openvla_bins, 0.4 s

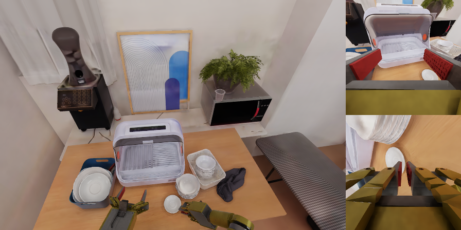R 48 452 783, -48 34 81, 62 79 3, 10. L -157 312 684, 14 -34 93, 99 9 -12, 83. Base. Camera 898, 0 -76 -66

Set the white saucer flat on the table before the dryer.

122 134 136 129 127 130 36 128 128 128 128 128 128 255 128 128 128
